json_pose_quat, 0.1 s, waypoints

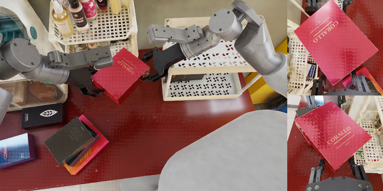R 401 -53 325, 25 73 -63, 96 -25 9, 53. L 423 92 331, 3 -49 -87, -97 20 -15, 53. Camera 124 89 882, 34 -17 -93, -44 -90 0
{"right": {"position": [0.401, -0.053, 0.325], "rotation": [0.230, -0.703, -0.568, -0.361], "gripper": 0.053}, "left": {"position": [0.423, 0.092, 0.331], "rotation": [0.142, 0.598, -0.760, 0.210], "gripper": 0.053}}

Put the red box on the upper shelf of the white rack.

{"right": {"position": [0.408, -0.146, 0.396], "rotation": [0.232, -0.694, -0.576, -0.364], "gripper": 0.052}, "left": {"position": [0.423, -0.006, 0.401], "rotation": [0.139, 0.594, -0.762, 0.217], "gripper": 0.052}}
